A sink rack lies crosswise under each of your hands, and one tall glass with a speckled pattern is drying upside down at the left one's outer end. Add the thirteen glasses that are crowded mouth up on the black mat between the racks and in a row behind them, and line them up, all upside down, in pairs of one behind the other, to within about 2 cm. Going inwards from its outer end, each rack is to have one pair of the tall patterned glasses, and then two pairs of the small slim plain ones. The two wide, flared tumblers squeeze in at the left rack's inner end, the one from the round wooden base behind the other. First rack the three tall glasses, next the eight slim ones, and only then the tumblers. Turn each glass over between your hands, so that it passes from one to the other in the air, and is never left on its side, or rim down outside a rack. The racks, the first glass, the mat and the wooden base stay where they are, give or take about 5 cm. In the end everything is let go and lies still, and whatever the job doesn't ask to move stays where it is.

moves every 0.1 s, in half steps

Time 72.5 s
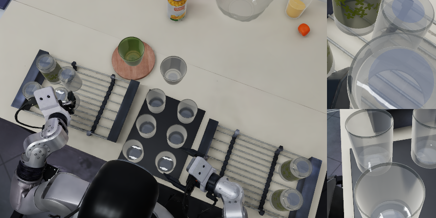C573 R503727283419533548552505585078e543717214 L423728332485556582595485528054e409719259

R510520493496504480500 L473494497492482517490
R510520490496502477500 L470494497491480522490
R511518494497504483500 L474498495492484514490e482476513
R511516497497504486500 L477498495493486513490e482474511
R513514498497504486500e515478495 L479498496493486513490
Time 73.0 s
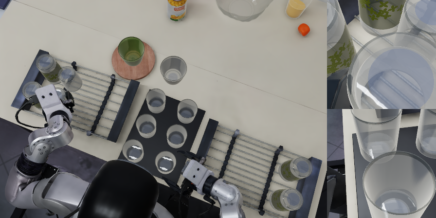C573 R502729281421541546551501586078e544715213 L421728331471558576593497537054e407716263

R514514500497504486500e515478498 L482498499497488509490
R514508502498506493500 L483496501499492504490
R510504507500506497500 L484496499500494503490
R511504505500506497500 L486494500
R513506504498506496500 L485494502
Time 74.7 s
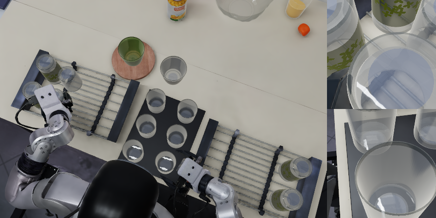C573 R500734283424545548553499585078e545715215 L418732331467559574591499541054e407717262

R464552518 L485546505
R473546511 L486540506
R486530506 L490530505
R493516504 L494526503
R496506502 L497516503
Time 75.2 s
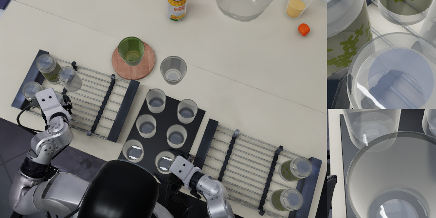C573 R496741285425546547553500585078e543719217 L415739332467559574591500541054e409719259

R496502502 L500510500
R494500503501498501460 L501504499
R497500503501498501460 L501504499
R496496502501498501460 L503496500501500501514
R496490502501498501460 L503492500501500501513
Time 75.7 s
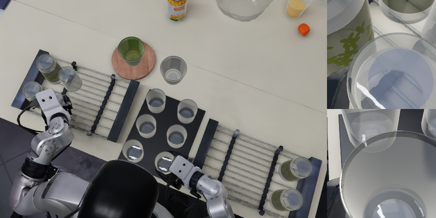C573 R496741285425545547553500585059e543719218 L415739332466558574591500542059e408719258

R497466500501500501460 L503472500500502500512e486484509
R499442501501500501460 L503456500e479474516
R494418503506500511490 L508444500501508493500
R496412504508500518490 L513444498504514487500
R497422506508502527490e508492500 L520458502506526481500
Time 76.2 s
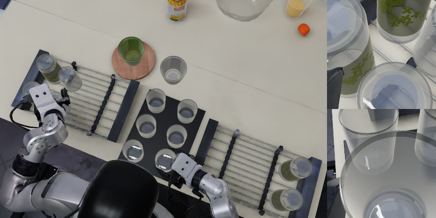C573 R496730285423541549554502584059e544718219 L415729332471557577593497537066e405714260

R499434507511504529490e503494494 L526470508509534476500
R499452510511504532490 L533486512512536473500
R505464515511506535490 L537496513513536471500
R508472518512504534490 L543502513512536473507
R508472518512504534490 L542504514513536477507
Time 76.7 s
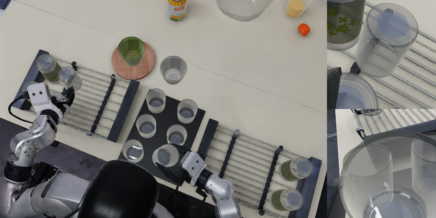C573 R497722288418519554556510582059e542720217 L424726335506551586596474509070e404713256

R508470521511504532490 L549504515512536476500
R509468522510504534490 L554502515512536476500
R512466525510504534490 L564500513512538476500
R514462526512506534490 L570502510510538474500
R515460528512504534490 L575498507510538474500
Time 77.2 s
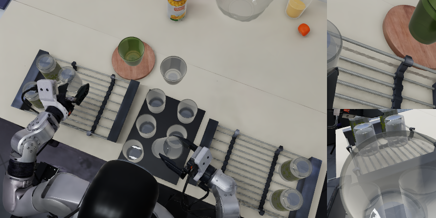C573 R499717292418499558557518580059e538724218 L436725338535539585589458482072e406716257

R514458529512504534490 L578492504510538474500
R515456531512504534490 L581486501510538474500
R515454531512504534490 L581482499509538473500
R517454532511504532490 L581478496510538471500
R517454532511504532490 L578476493512538473500
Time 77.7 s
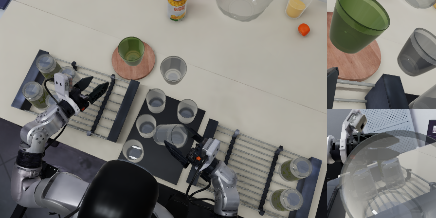C573 R503709300424475560554527579059e534728225 L455719339566519572568445452072e409719264

R518454533512504534490 L576470489512538473500
R518452533511504535490 L574468485510538474500
R518452533511504535490 L574464479509538473500
R519452532512504534490 L573460478510538474500
R518450533512504534490 L573456475512540473500
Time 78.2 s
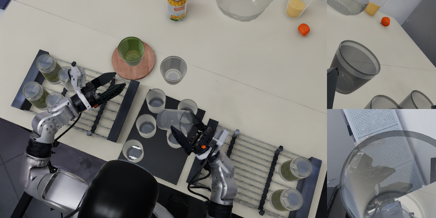C573 R507702306434457561551535579059e530730231 L468711337584500555544440433072e413721271

R518450533512504534490 L571454474512540473500
R518450533511504532490 L571452471510540471500
R518450533511504532490 L570452469509538473500
R511462521509502522490 L547470479505526483500
R508466518509502522490 L545472479505526483500
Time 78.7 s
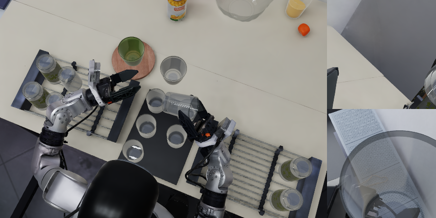C573 R511694314449440562546542578059e526731240 L482700332593478529511442420072e419722280

R508466518511502521490 L545468479508528483500
R506464517511500521490 L543468480508526483500
R503468514511500518490 L538474480507524484500
R500472511509500519490 L533478482505524483500
R500472511512500519490 L531476482507524484500
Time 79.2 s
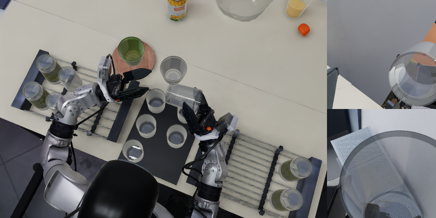C573 R514691317459432561542545578059e523732243 L489694329593466513493446416072e424722285

R499474507509500514490 L524484486505520489500
R496476504509500514490 L521486487505520489500
R494476503509498514490 L518486487505520486500
R494476503510498515490 L518484487505520486500
R494478503510498515490 L518484487507520487500
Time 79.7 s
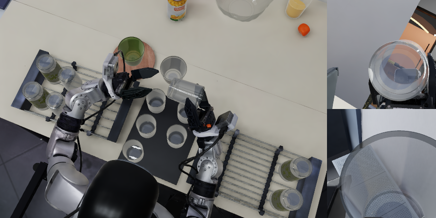C573 R515689319469427561539548578059e519732245 L493691327591457499476452416072e428721289

R492478500512498511490 L515488490505516491500
R490478499510498510490 L514490491504516490500
R490478499510498510490 L512490490505516489500
R487478499509496508490 L512490490504514490500
R487482499507496504490 L508494491501508496500
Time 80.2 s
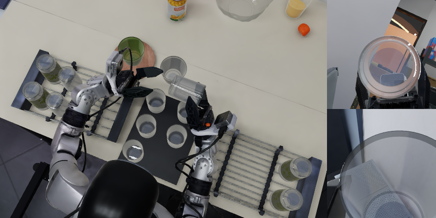C573 R516688320476423559537549579059e517732246 L494690326587452491467456417072e431720292

R486482498507496501490 L508494491501506499500
R486482498507494501490 L507492493
R486482498507494501490 L507492493
R489486498506496500490 L507492493
R491492497 L505494494
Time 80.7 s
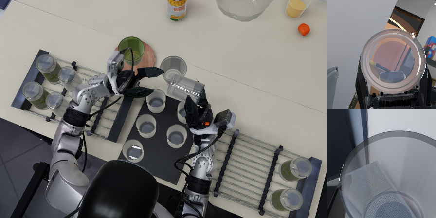C573 R515686320476422557536548580059e517731247 L495690326587452489466456417072e431720292

R496496499 L504496496
R499496499 L501496496
hold
hold
hold
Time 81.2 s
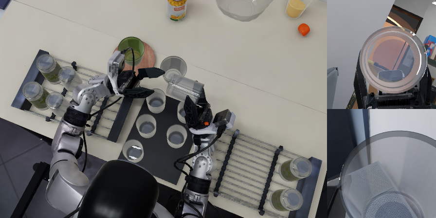C573 R515686320475421557535547581059e517731247 L495690325587452488465457417072e431720292

hold
hold
hold
L515496495
L532492492
L552488485
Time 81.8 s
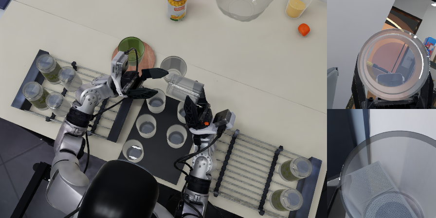C573 R515686320475421556535547581059e517731247 L498688324587451488464456418072e433721292

L563484482
L555488485
L541494489
L523500496
L513502498
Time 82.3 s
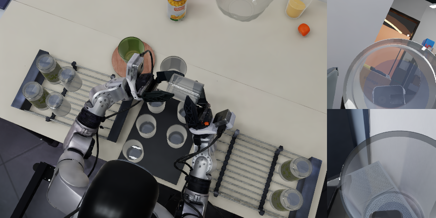C573 R515686320475421556535547581059e517731247 L507686322586451488463456418072e439721293

L506502500501498501460
L504502501501498501460
L503502500501498501460
L503502500501500501460
R503504497500500500524 L499502501501500501460
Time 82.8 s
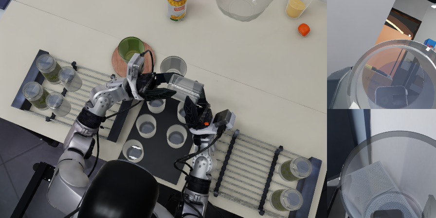C573 R515686319475421556535546581059e517731247 L507686322586451488464456418054e439721293

R508508494499500499524 L496502502503500503460
R518514487497498492521 L480506506506498514490
R526524481494496483500 L466504512509498522490
R526526484492494471500 L454508514512496531490
R521522487490492464500 L450506516512498534490
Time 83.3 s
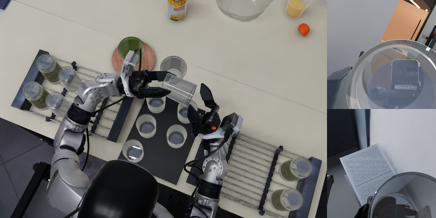C573 R518688317462427557540543581082e524731245 L502690324594469488474456414054e432717295

R507516496489492459493 L445508512515498536490
R496512504489494459493 L444514513514498538490
R482512505489494457500 L438522516514496538490
R473516505489494457500 L434528521515496539490
R467524500487494458500 L429532524517496538490
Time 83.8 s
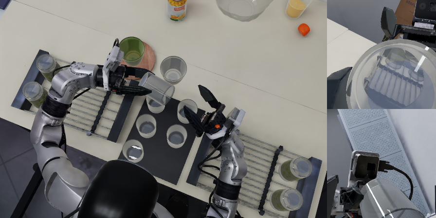C573 R515690317440445558547535581076e534727245 L491695326599497487487459410054e422708297

R466528496489494459500 L426538527514494538490
R477522495492496471500 L444526522511496527490
R476526491492498471500 L444528525511494527490
R470534485492498468500 L440532526512496528490
R475530485492498473500 L446524526514494524490
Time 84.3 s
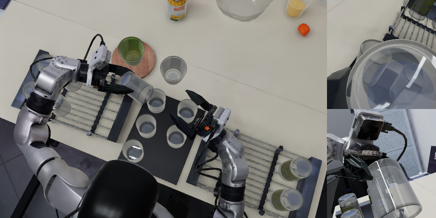C573 R506696314424469557551525582076e539724243 L477705330596526489498465406054e415699295

R472542480491498472500 L443530526512494525490
R468550473490498469500 L437532526514494529490
R474546475493498472500 L442528527514494526490
R474546473493498472500 L446528526512494525490
R472552468492500471500 L444528527512494525490
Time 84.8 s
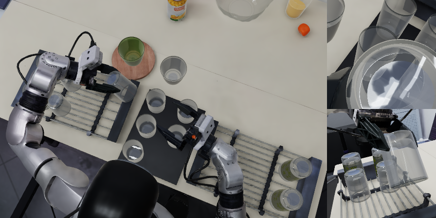C573 R498704309417488555552518583076e541724239 L467712334589544492505472404054e413696294

R470556464492500471500 L442526530514494526490
R466556463493500472500 L443526529514494526490
R468558461492498471500 L442528530514494529490
R465562459492498471500 L439528530514492529490
R467562459490498469500 L439530530515494531490
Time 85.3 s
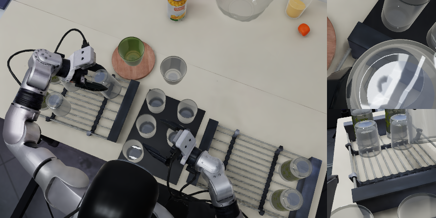C573 R489715300415507552552511585076e541724233 L458719338580560496510480403054e412693294

R470558461490500469500 L440526529515494531490
R476552467492500471500 L447522527514494526490e496476499
R485538478494500480500 L461510521511494518490e494476497
R491534483492502482500 L468508517509494517490
R495532485492502482500 L476506514508494515490
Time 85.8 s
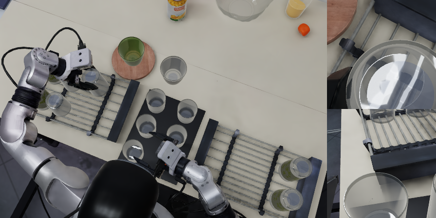C573 R483723293416523548551505586076e542723231 L449726341567575501514489402054e412690294

R495530485492502479500 L474502516509494517490
R497526489495502482500 L474500516510494515490
R500522492495502485500 L475500515509492514490
R503520494494502489500e511490505 L476496514509492511490
R503520494494502489500e512490508 L476498514507492510490
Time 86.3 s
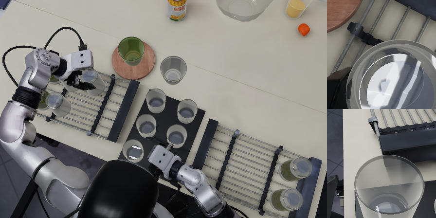C573 R480727290419536546549500587076e543722233 L447728342559581505515495401054e412689294

R501520493494502489500 L476498514508494512490
R498518493494502489500 L476498514508494512490
R503514497494502492500 L481494512507494510490
R504510498496502496500 L485490513507494504490
R507508501 L486490512504494501490
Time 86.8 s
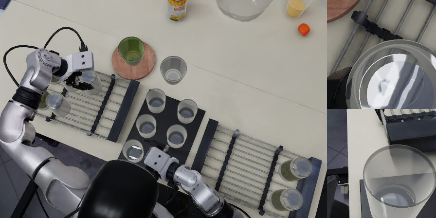C573 R479729288420541544548498588076e544721236 L445729343554584507515498401054e411689294

R507506504 L486490512504494501490
R509504505 L488490510504494501490e497486497
R509504505497506500500 L490488510506494500490
R509504505499506499500 L493492507
R506506503 L500496503
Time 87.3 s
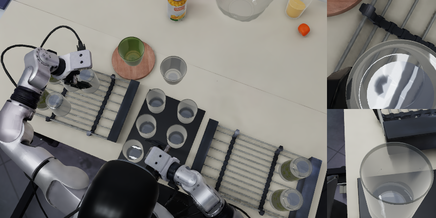C573 R480730289421542546550499587076e544721235 L444729344552585509517500402054e411687293

L500496503
L500496503
L499496501
hold
hold
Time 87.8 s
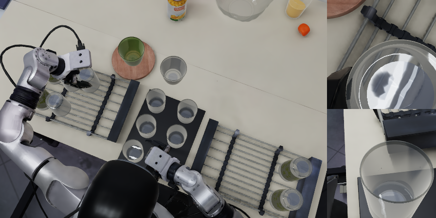C573 R480730289421542546550499587076e544722235 L444728344553584510518501402054e411687293

hold
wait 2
R490510505 L499512501
R482522511 L499522501
R468538519 L494538503
R460548525 L493550502
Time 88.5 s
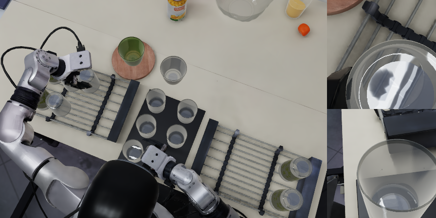C573 R477734291421542546550500586076e542723236 L443732344553584510518501402054e411689293

R465548522 L490550505
R475542515 L486544506
R488524508 L487536505
R492510503 L489530500
R496502502 L493522499
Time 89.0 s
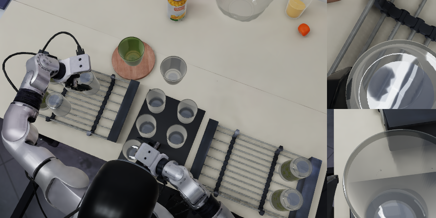C573 R473742293422543546550499586076e539725238 L441739346554583511519501402054e412692294

R496500502 L497516497
R494498500501498501460 L497512497
R496498499501498501460 L497510497
R496490499501498501460 L498504496497502503516
R496484499501498501460 L498498496497502503516
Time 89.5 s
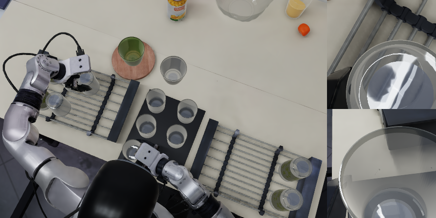C573 R473742294422543546550499586058e539725238 L441739346554583511518501402061e412692294

R497460500500500503460 L498478496497500503514
R496436502502500504460 L496464496
R497410503506502517490 L507444493494500495500
R503404503507504528490 L519436488491500486500
R512414508510508539490 L540438483485500472500
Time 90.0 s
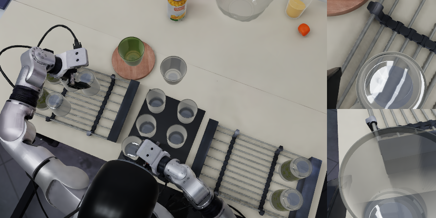C573 R474730294420536548553504585058e538726239 L443728345557581509518498402068e412689294

R513424512510508545490 L557444477479500464500
R518436516513510548490e500504456 L571456474476502458500
R523446522513510548490e494504459 L577464473477502457500
R530450523513510550490 L581466472477502457500
R535448527513510550490 L583464473477502457500
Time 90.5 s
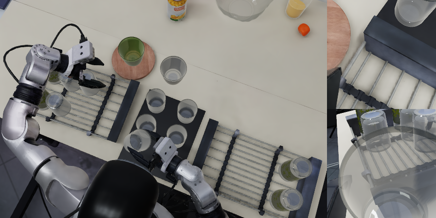C573 R479720298418506556556518581058e536727231 L458718341579561499514480403068e413689296

R543442530513512550490 L581464472477502457500
R548438531513510550490 L578462472477502457500e506510505
R553436534513510550490 L577456470477502457500e504510504
R556436533512510549490 L577456468476502456500
R556438533512512549490 L578454466476502456500
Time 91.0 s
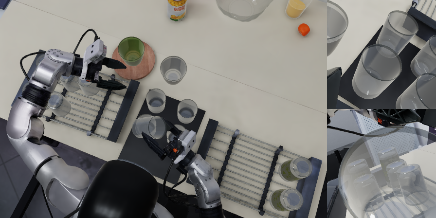C573 R489710305427475563555533577058e531730230 L474709336594533492505463407068e415692297

R558436532512512549490 L575448466476504456500
R558434532513510550490 L570444466479504455500
R556434531513510548490 L563446468479504455500
R556436531512510549490 L554448468479502455500
R556436531512510549490 L549446471479504455500
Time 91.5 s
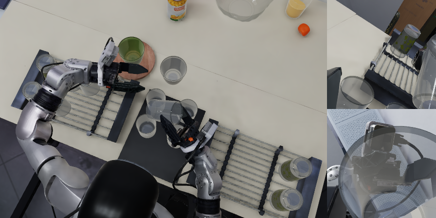C573 R501699313447449567548547574058e526732234 L488699330599501488490449414068e417699297

R553442528510510545490 L537454475480504460500
R545448523511508538490 L529460481485504464500
R536456517510506531490 L521470484488502472500
R520466511508502521490 L514478488492502479500
R517470508506502520490 L511484488492502482500
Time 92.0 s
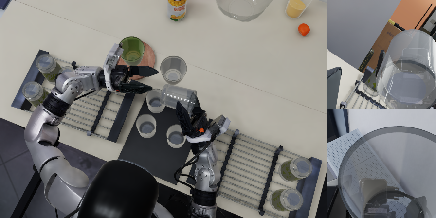C573 R510692318465436568541555573058e522732240 L493692328597479489479445419068e420705297

R513472507509502519490 L510486490492502482500
R511470505509502519490 L509488487491502481500e517534494
R510474504508500518490 L508488488492504482500e517532494
R509474503508500515490 L508490488494504486500
R504476501508500512490 L505496491498502493500
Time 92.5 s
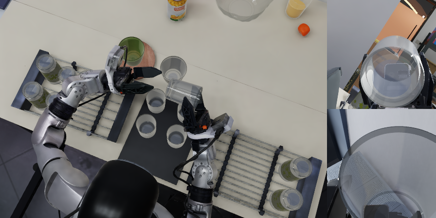C573 R514689320476431568537559572058e520732242 L494690327594467490472443422068e422710296

R501476501509500514490 L505498491495502490500
R501476501509500517490 L507496490494502486500
R500476500508500512490 L507496490494504489500
R497480497507498507490 L504496490498504493500
R493482496507496501490 L503498491
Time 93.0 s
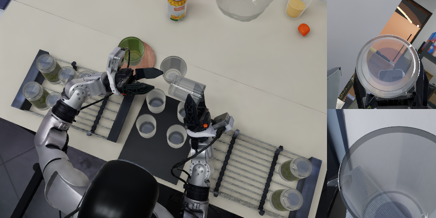C573 R516688320483429568534561572058e517733243 L494689326592462492469443424068e423712295

R491482495507496501490 L503498491
R490482496507496501490 L504500493
R490484496507496501490 L504500493
R490486496506496500490 L503500494
R494492497 L503500494
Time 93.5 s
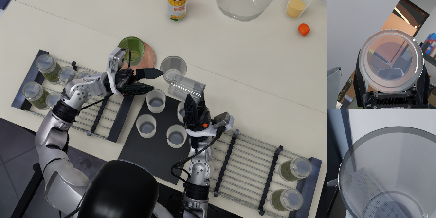C573 R515687320483427566533559574058e517732244 L495689326591461491468443424068e424712295

R496494499 L501500496e506508497
R497496497
hold
L499504501
hold
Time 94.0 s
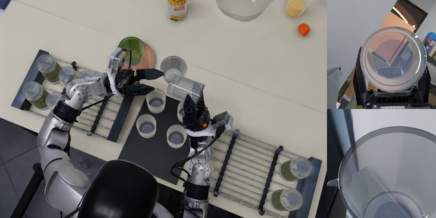C573 R515686320482426565533558574058e517732244 L495689325591460490467444424068e424713295

hold
hold
hold
L518496495
L534492490
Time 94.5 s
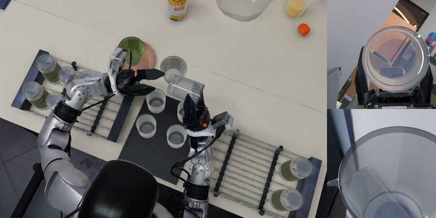C573 R515686320482427565533558574058e517732244 L495689325592461491468443424068e425713295

L555488483
L566486479
L559488481
L543492486
L524496492
